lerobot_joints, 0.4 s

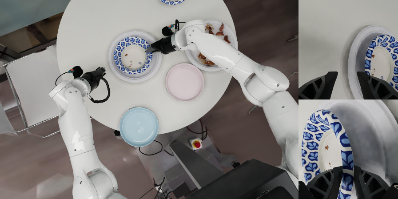R joints -42 -63 36 -51 115 47 -15, 585 -76 38, 34 63 -69, -17 -68 -71, 8. L joints 41 -59 -47 -57 -100 59 21, 597 162 87, 35 -46 -81, 2 -87 50, 26. Camera 305 84 971, 8 -5 -100, -50 -86 0
{"right_j1.pos": -41.9, "right_j2.pos": -63.4, "right_j3.pos": 36.1, "right_j4.pos": -50.9, "right_j5.pos": 114.7, "right_j6.pos": 47.3, "right_j7.pos": -15.3, "right_grip.pos": 11, "left_j1.pos": 40.9, "left_j2.pos": -58.6, "left_j3.pos": -47.0, "left_j4.pos": -57.1, "left_j5.pos": -100.0, "left_j6.pos": 59.4, "left_j7.pos": 20.7, "left_grip.pos": 37}

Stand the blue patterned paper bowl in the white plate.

{"right_j1.pos": -41.9, "right_j2.pos": -63.4, "right_j3.pos": 35.9, "right_j4.pos": -50.8, "right_j5.pos": 114.8, "right_j6.pos": 47.3, "right_j7.pos": -15.3, "right_grip.pos": 32, "left_j1.pos": 40.9, "left_j2.pos": -58.6, "left_j3.pos": -47.0, "left_j4.pos": -57.1, "left_j5.pos": -100.0, "left_j6.pos": 59.4, "left_j7.pos": 20.7, "left_grip.pos": 36}
